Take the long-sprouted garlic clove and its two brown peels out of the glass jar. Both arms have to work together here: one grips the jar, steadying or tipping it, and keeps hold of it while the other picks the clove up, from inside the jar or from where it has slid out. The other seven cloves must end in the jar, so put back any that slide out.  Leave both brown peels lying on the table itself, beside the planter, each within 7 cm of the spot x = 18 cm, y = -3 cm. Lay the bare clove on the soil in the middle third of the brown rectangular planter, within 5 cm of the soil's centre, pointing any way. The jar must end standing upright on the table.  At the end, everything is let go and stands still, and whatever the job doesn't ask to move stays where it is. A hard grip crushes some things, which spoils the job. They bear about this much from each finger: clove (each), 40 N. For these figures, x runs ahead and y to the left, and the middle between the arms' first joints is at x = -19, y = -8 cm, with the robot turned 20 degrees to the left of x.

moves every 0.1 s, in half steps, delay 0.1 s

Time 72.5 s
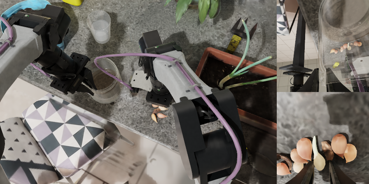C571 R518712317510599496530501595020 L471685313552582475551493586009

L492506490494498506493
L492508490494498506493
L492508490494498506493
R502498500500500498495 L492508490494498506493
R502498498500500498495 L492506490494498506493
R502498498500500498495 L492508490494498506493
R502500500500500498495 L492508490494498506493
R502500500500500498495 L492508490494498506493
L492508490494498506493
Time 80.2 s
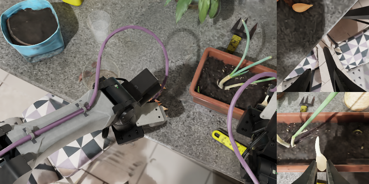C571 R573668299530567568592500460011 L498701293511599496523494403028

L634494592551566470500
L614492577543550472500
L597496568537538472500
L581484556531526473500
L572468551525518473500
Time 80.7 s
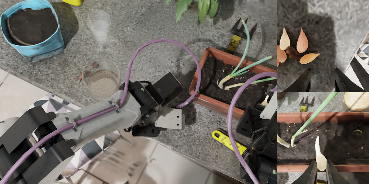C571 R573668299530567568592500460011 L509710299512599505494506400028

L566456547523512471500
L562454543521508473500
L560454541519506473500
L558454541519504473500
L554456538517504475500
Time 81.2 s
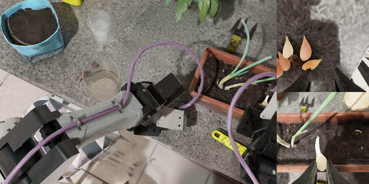C571 R573667299530566569592500460011 L511709301515599508490510401028

L543462530513502479500
L531470519509502484500
L519478511506500490500
L510484504502500494500
L504488500
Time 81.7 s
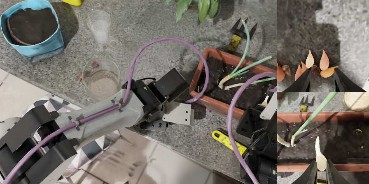C571 R573668299530567568592500460011 L516705305523596514490516402028

L502492498
L500496498
hold
hold
hold
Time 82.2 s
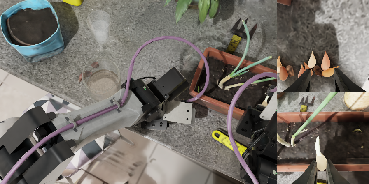C571 R573668299530567568592500460011 L517704305524596514490516402028

L496502498
L496502498
L496502498
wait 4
R505516512
R509530522498500500500
R513544531 L502506500490512508494
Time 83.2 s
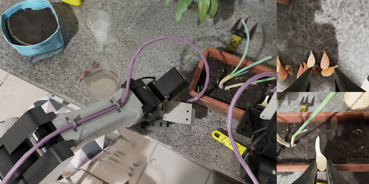C571 R573668299530567568592500460011 L517704305524596513490516402028

R518554535496500502500 L502512500479524517494
R518556535 L504522500473530519500
R518554537 L488548491467530526500
R513548531 L469570475471522527500
R511544526 L467574469477514523500
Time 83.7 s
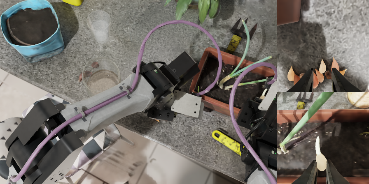C571 R576678306528570566592500461011 L521703308520598503477508403023

R509538520 L473564473485508515500
R507538518 L481554481488506511500
R505530512 L483550485490504508500
R502522506 L483548487490504508500
R502516502 L485548487490502508500
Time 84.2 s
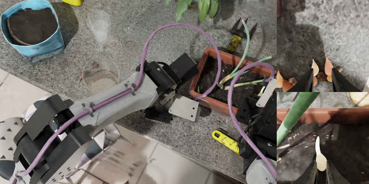C571 R577682309529568567592500461011 L520705307518598499473504404023

R500516500 L483546487492502508500
R498520498 L483546487492502510500
R498520496 L483546487492502508500
R498520496 L485538489492502508500
R500512498 L490524492494500506500
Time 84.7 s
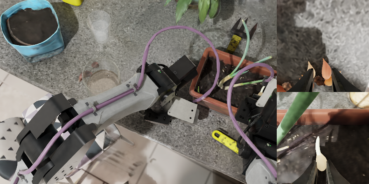C571 R577683309529568567592500461011 L518710305514599496473500404022

L498506498
hold
L500496502
L500496502
L500496502
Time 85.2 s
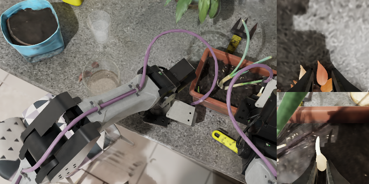C571 R577683309529568567592500461011 L518712305513599495472499404022

L502496502
L502496502
L502496502
hold
hold
hold
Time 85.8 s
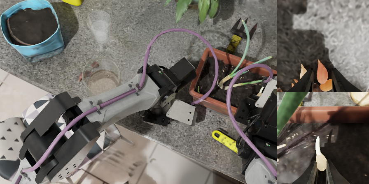C571 R577683309529568567592500461011 L518711305513599495473499404022

hold
R500502498498500500514 L500500502502500498495
R500500498498500500509 L500500500502500498495
L502500500500500498495
L500500500500500500495
L500500500500500500495
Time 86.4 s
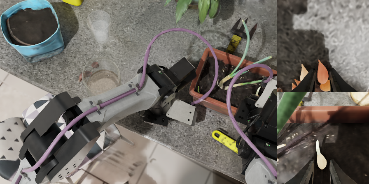C571 R577684309529568567592500461021 L518711305513599495473499404015

L500500500500500500495
hold
hold
hold
R502496502
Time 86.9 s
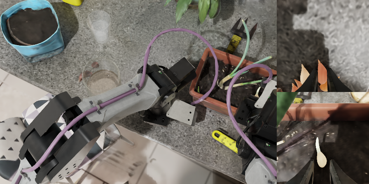C571 R577684308528569566592500461021 L518711305513599495473499404011

R498482496 L494468496
R495468488 L490436494
R493452482 L476402493504500498500
R493438480 L466372498512498493500
R491438478 L438352509525496485500
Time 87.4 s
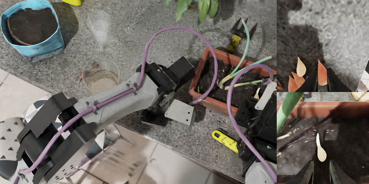C571 R576680306528569567592500461021 L516704304513599495473499404011

R489446472 L405358514537494482500
R482444459 L381374519543490484500
R478436449 L385382533549490484500
R471438437 L404396544543486486500
R469448431 L414408550538484490500
